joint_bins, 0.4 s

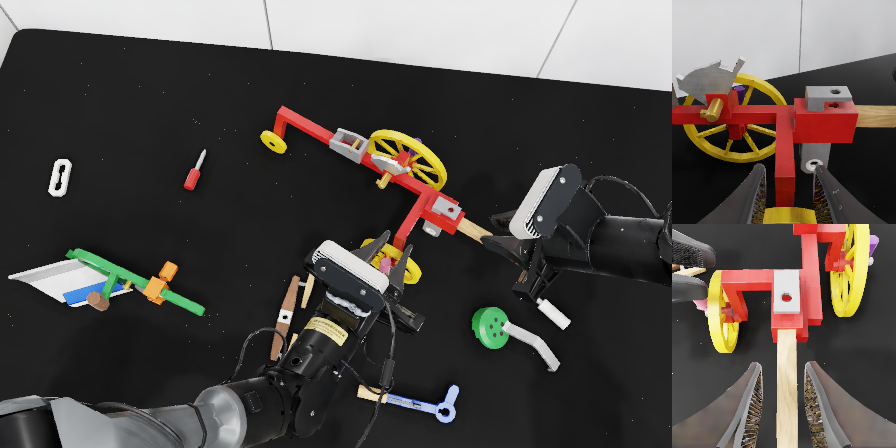R joints 0 93 -64 50 53 -89, 365 -167 142, 31 63 -71, 89 -46 -1, 21. L joints -61 108 -53 -47 -45 30, 344 -52 116, 85 -45 -26, -47 -88 0, 24. Camera 103 -8 800, 36 3 -93, 9 -100 0

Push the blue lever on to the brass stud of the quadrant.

128 128 128 128 128 128 55 128 128 128 127 128 129 62
